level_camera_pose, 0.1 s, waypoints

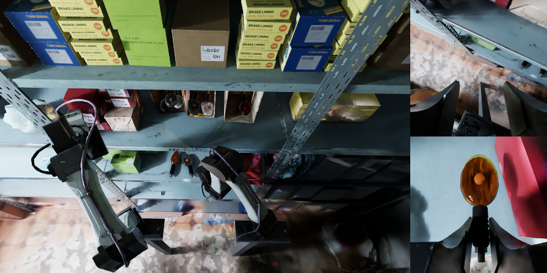R 68 1067 489, 21 42 88, 97 -2 -22, 21. L -382 671 371, -28 68 67, 92 -1 39, 59. Camera 1143, 0 84 54, 100 -1 0
R517767372521542588597498478021 L405668343472568567592499539059

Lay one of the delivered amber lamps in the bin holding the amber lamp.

R517765372522540589597499476000 L405668343471568567592499540059
